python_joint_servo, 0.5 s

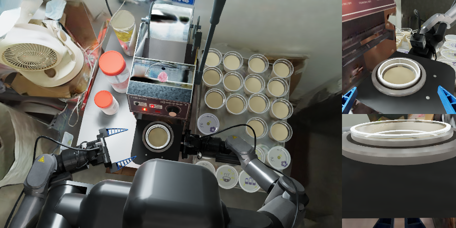R joints -27 -46 63 -80 27 -45 -38, 252 19 89, 0 97 -23, 100 0 0, 11. L joints 38 40 7 -124 -54 -58 11, 205 151 230, 46 -87 -17, -88 -47 0, 101. Camera 132 -17 1128, 23 3 -97, 15 -99 0
right.servo_j([-0.472, -0.798, 1.095, -1.388, 0.471, -0.781, -0.668])
right.gripper.move(0.011)
left.servo_j([0.668, 0.699, 0.118, -2.159, -0.934, -1.010, 0.198])
left.gripper.move(0.101)

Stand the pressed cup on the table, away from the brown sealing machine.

right.servo_j([-0.458, -0.789, 1.060, -1.429, 0.434, -0.811, -0.684])
right.gripper.move(0.010)
